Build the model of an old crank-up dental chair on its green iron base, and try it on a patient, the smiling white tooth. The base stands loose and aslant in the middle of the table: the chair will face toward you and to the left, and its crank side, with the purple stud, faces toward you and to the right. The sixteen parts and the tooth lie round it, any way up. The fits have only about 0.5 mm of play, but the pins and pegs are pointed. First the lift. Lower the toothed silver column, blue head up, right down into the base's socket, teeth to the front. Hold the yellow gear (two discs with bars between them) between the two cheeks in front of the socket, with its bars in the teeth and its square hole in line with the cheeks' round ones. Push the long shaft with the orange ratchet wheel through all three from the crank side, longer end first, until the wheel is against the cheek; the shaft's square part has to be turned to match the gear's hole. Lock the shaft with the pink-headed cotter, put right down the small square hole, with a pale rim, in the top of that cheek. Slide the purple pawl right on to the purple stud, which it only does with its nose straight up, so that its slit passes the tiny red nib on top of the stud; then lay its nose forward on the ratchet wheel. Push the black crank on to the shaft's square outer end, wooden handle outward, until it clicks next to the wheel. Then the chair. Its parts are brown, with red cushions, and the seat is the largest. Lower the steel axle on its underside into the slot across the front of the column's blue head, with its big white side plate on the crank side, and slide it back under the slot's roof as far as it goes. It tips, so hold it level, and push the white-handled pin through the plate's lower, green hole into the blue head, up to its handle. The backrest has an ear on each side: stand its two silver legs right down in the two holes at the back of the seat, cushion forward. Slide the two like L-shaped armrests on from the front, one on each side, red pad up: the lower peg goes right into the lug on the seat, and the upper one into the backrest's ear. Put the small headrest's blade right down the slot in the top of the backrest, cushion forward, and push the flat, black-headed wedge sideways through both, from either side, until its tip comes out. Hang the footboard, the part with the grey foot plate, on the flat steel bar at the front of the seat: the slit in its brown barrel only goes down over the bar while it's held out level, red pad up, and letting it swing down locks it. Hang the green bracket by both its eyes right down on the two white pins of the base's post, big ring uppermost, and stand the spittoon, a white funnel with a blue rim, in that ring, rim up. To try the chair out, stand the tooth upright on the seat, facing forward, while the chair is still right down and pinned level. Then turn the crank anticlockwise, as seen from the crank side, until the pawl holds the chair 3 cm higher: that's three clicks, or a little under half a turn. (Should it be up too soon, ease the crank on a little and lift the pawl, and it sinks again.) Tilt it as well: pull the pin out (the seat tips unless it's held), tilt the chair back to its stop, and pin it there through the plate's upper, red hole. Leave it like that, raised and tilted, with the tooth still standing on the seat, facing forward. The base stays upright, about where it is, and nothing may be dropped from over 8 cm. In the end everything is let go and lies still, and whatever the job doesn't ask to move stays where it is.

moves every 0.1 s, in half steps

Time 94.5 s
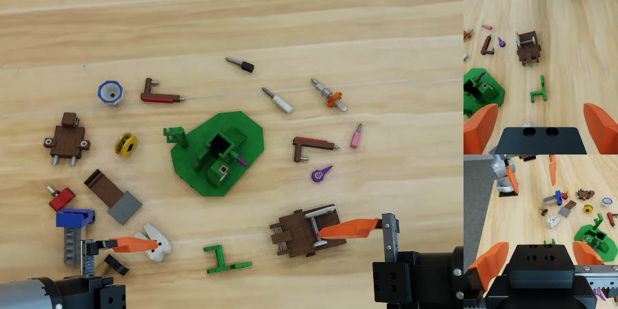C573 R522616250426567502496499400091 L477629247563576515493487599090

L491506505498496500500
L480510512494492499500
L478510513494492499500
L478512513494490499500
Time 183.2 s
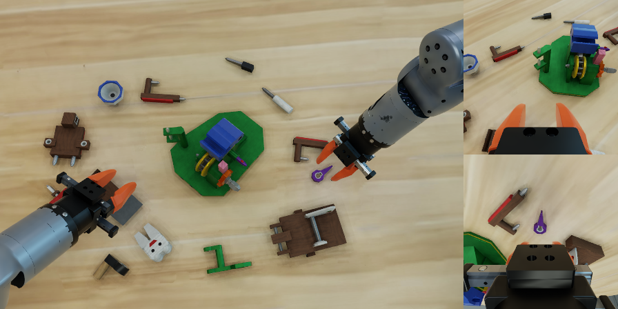C573 R541681296461588474437495578032 L456659287543564564416502555031

R503502508492508497500
R501502508494506497500
R499504508496506498500
R499504506496506498500
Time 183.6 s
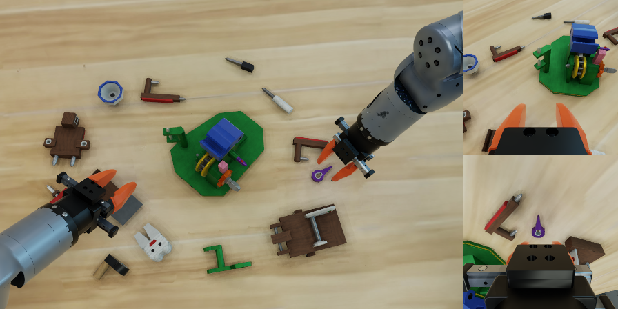C573 R541683296462588471441501581032 L456659287543564564416502555031

R499504506496504498500
R499500508
R499498508
R497496508
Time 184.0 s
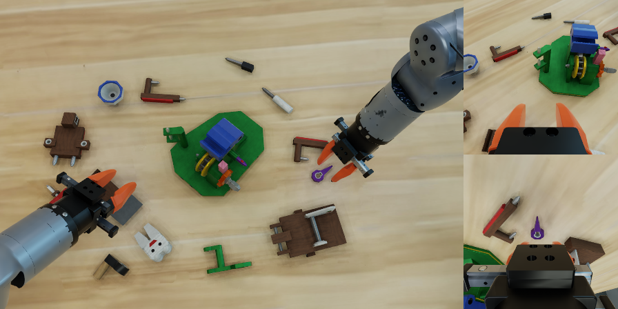C573 R541684296463588470441503581032 L456659287543564564416502555031

R497496508
R499496508
R499496506
R499496504
R498496504
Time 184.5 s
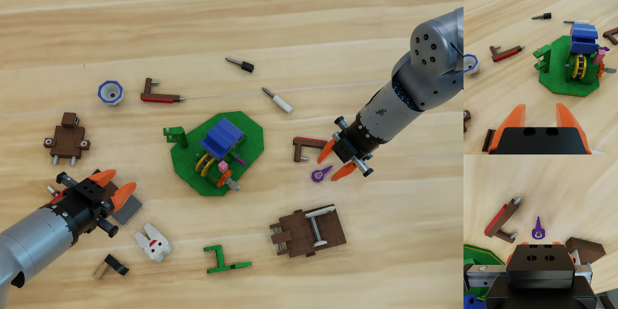C573 R541683297463588470442503581032 L456659287543564564416502555031

hold
hold
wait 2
R498506500
R496512499502502498500
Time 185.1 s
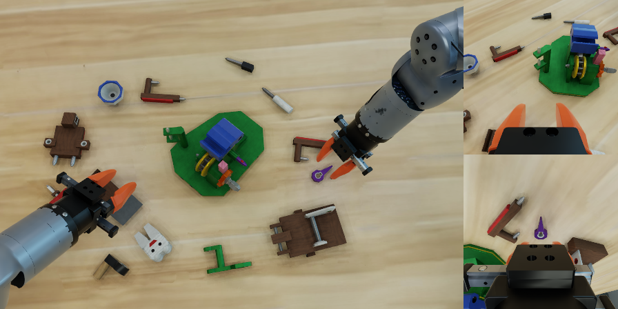C573 R541684298462588472442502582032 L456659287543564564416502555031

R495514495
R495510493
R497508494
R499508494
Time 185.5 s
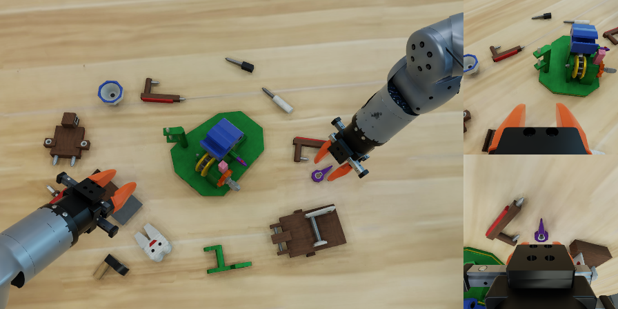C573 R540685297462588472443501582032 L456659287543564564416502555031

R499510496
R497512496
R497512494
R497512494
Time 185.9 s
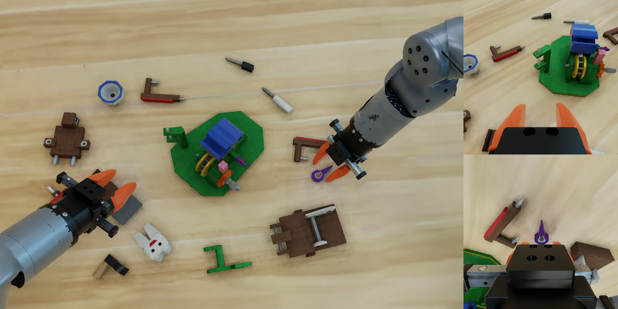C573 R539687297462589472443501582032 L456659287543564564416502555031

R499510494
R499510494
R499510496
R497512494
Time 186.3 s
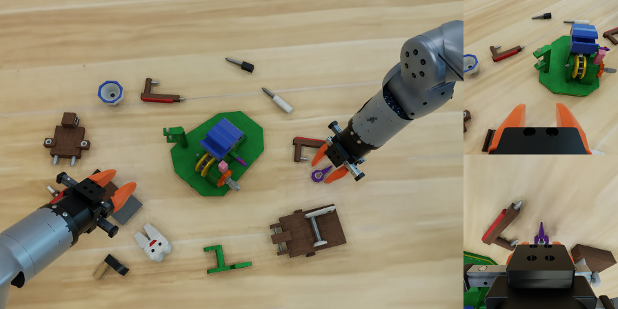C573 R539689297462589473443501582032 L456659287543564564416502555031

R497512494
R497512494
R499508496
R499506496498500500477
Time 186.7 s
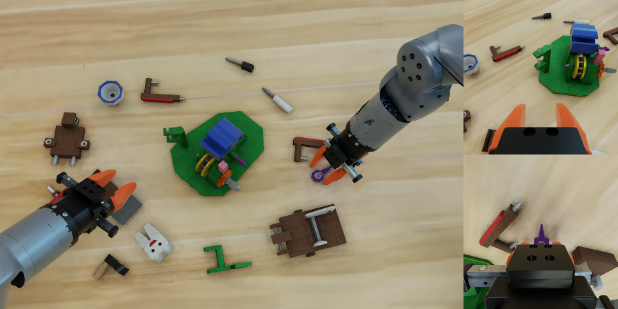C573 R539690296463589472443501582027 L456659287543564564416502555031

R499504496498500500477
R501502496498500500488
R501502496498500500489
R501504496498500500489
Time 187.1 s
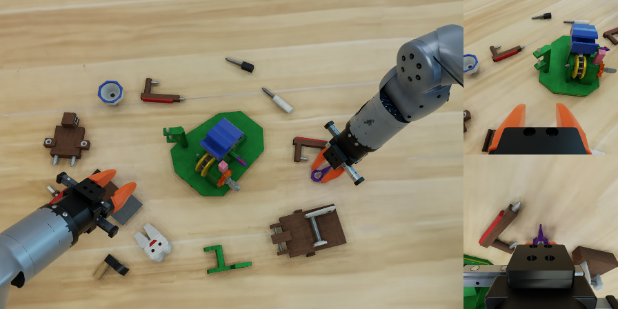C573 R539690296462588472443502582022 L456659287543564564416502555031

R500504498
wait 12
R500490498
R500478498
R500470502
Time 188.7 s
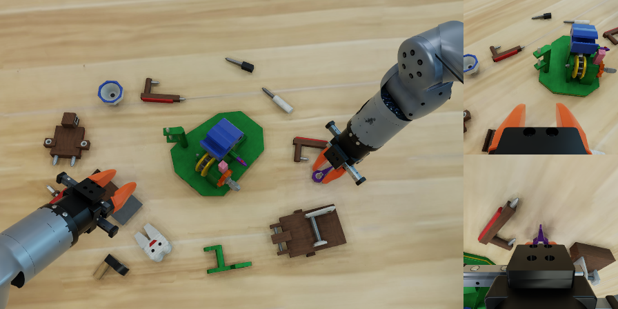C573 R539688296463588471443503582022 L456659287543564564416502555031

R498480502
R496486501511492507490
R492486501521484513490
R490484499525482513490
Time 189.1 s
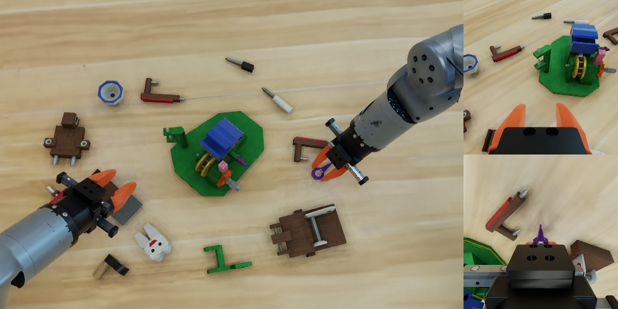C573 R538685296460588477437491577022 L456659287543564564416502555031

R488486497526480515490
R489488495526478515490
R489488495527480513490
R486488496527480511490
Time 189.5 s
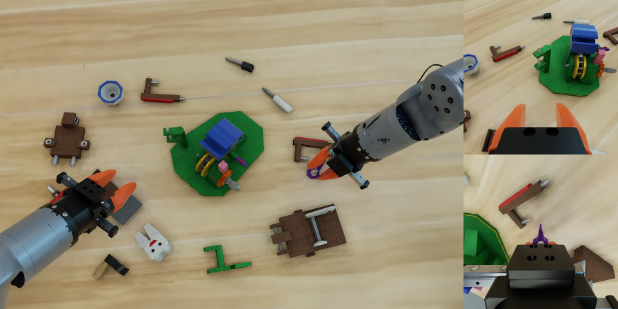C573 R535684296453587488428470563022 L456659287543564564416502555031

R484488496527478511490
R484490496529478510490
R485490494529478510490
R483488494527478507490
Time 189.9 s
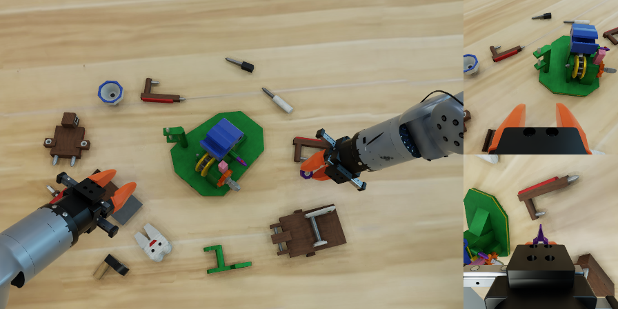C573 R532682296448585498422454542022 L456659287543564564416502555031

R483488494527478507490
R483490494530478506490
R483492494530480506490
R480490495530478506490
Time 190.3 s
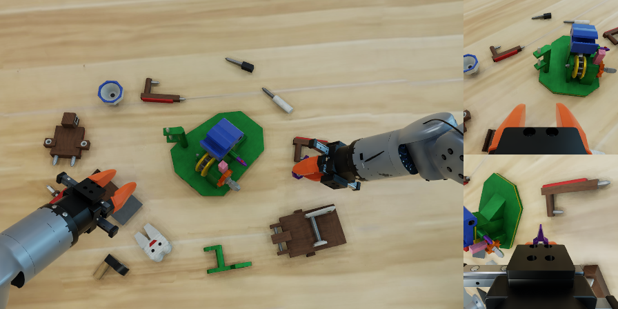C573 R528681295443582507420443518022 L456659287543564564416502555031

R483490494530478504490
R480490495532480502490
R481492494532480502490
R479492493530480502490
